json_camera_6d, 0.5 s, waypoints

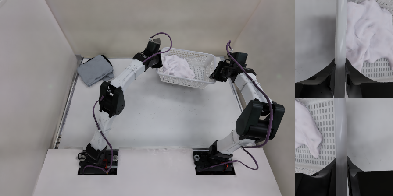R 386 -128 872, -8 -24 97, 92 36 17, 14. L 78 -213 925, 37 -29 88, 92 -1 -39, 14. Camera 857, 0 -50 -87
{"right": {"position": [0.386, -0.128, 0.872], "rotation": [0.391, -0.900, -0.192, 0.917, 0.363, 0.166], "gripper": 0.014}, "left": {"position": [0.078, -0.213, 0.925], "rotation": [-0.122, -0.957, -0.262, 0.920, -0.011, -0.391], "gripper": 0.014}}

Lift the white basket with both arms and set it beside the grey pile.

{"right": {"position": [0.390, -0.158, 0.869], "rotation": [0.380, -0.873, -0.306, 0.922, 0.331, 0.201], "gripper": 0.000}, "left": {"position": [0.075, -0.212, 0.918], "rotation": [-0.112, -0.959, -0.261, 0.922, -0.002, -0.388], "gripper": 0.000}}
